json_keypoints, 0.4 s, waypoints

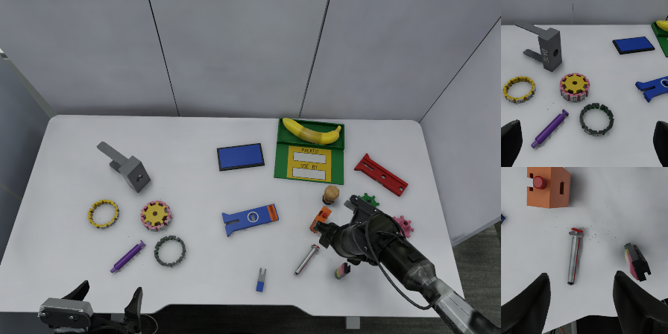R 240 -175 147, 18 8 -98, -47 -87 -16, 46. L 112 275 247, 84 -10 -53, -8 -100 6, 100. Camera 17 27 952, 46 0 -89, 3 -100 2
{"right": {"points": [219.1, -184.8, 264.8, 255.7, -146.1, 152.3, 225.0, -203.4, 141.9]}, "left": {"points": [11.1, 287.2, 309.9, 107.5, 215.8, 250.0, 117.0, 335.0, 243.0]}}

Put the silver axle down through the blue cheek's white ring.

{"right": {"points": [230.6, -110.9, 178.7, 248.7, -100.7, 57.3, 214.9, -144.4, 61.2]}}
